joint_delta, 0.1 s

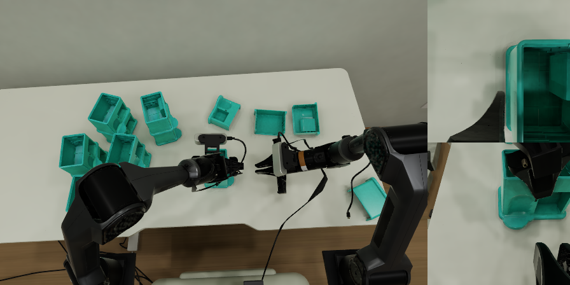R joints 5 126 -44 -92 -59 13, 274 -103 81, 1 86 -51, 100 -1 0, 12. L joints -52 119 -65 36 34 -81, 291 31 71, 34 1 -94, -1 -100 -1, 79. Camera 25 8 852, 40 3 -91, -1 -100 -4

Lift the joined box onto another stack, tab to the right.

R500500500500500500499 L498508500506490489491
